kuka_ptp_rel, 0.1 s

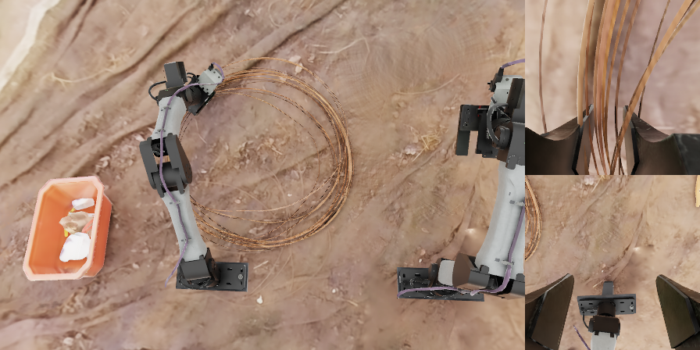R joints -12 87 109 -86 -5 -7, 282 -359 627, 45 -2 -90, -7 -100 -1, 87. L joints 10 145 114 -33 11 56, 560 405 298, 46 -11 -88, -68 -68 -28, 29. Camera -33 -64 1575, 25 18 -95, 4 -98 -18

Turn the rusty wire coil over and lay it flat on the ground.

R: PTP_REL {A1 0.01, A2 0.12, A3 0.23, A4 -0.06, A5 0.01, A6 0.26}
L: PTP_REL {A1 -0.19, A2 -0.59, A3 -0.39, A4 -0.07, A5 -0.29, A6 0.13}
L: GRIP(0.0)
